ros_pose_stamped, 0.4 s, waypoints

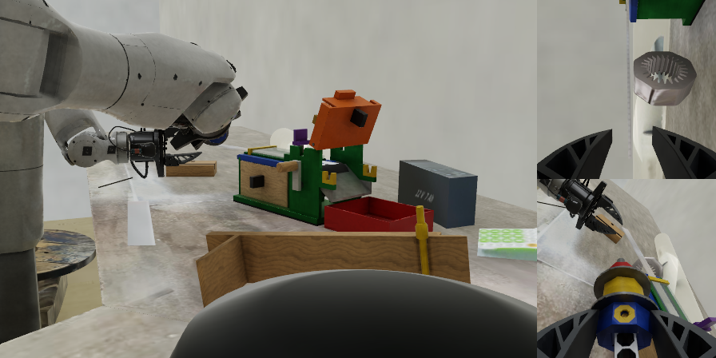R 343 -80 179, 33 89 -31, 80 -9 59, 36. L 408 298 103, 98 -20 0, 0 0 -100, 41. Camera 49 -1060 294, 37 91 -19, 93 -37 0
right_pose: {position: {x: 0.3428, y: -0.0804, z: 0.1790}, orientation: {x: -0.477, y: -0.655, z: -0.566, w: 0.156}}
right_gripper: {position: 0.0358}
left_pose: {position: {x: 0.4082, y: 0.2983, z: 0.1032}, orientation: {x: -0.449, y: 0.546, z: -0.547, w: 0.448}}
left_gripper: {position: 0.0410}

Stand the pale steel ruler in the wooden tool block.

right_pose: {position: {x: 0.3427, y: -0.0804, z: 0.1788}, orientation: {x: -0.477, y: -0.655, z: -0.565, w: 0.156}}
right_gripper: {position: 0.0224}
left_pose: {position: {x: 0.4463, y: 0.2903, z: 0.1047}, orientation: {x: -0.449, y: 0.549, z: -0.546, w: 0.446}}
left_gripper: {position: 0.0206}
